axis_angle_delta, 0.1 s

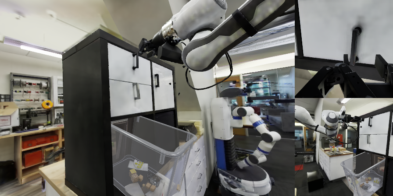R 698 47 641, 95 -31 -7, 32 95 1, 48. Camera 370 518 398, 57 -82 5, -82 -57 -6

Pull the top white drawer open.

position: 0.8 -0.5 -0.1; rotation: -0.94 0.34 -0.04 0.4; gripper: 4.8
